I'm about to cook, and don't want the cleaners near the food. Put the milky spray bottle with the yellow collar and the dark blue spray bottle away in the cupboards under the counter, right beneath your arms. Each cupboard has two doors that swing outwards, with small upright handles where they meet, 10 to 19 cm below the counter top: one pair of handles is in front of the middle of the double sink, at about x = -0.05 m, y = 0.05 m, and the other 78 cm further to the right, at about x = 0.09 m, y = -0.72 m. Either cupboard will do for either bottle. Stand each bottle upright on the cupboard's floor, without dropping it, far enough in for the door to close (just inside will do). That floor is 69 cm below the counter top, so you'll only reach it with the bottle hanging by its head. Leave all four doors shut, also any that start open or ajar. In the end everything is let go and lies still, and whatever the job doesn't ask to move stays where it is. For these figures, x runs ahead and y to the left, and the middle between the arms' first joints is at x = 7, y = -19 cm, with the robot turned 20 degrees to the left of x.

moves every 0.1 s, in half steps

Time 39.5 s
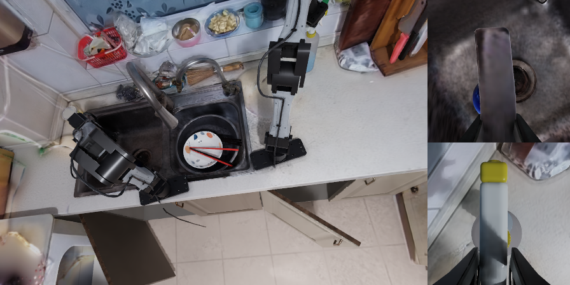C564 R547669430529592526566501424025 L340716349467593514542501591023

R504492496 L498456500
R504508496494502502490 L490458507506498508490
R506512498494502502490 L483456511507498510490
R506508504 L481456513509498512490
R508506506 L481456513509498512490
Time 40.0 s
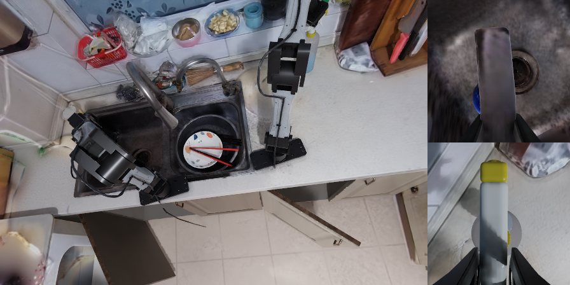C564 R546667429529593524566499424025 L342716347471595511542502591023

R508506506 L479456513509498512490
R508504506 L481456513509498512490
R508504506 L479458513509498512490
R508504506 L479458513509498512490
R508504506 L479458515509498512490
R508504506 L479458515509498512490
R508504506 L479458515509498512490
R506504506 L479458515509498512490
R504502504 L479456515509498512490
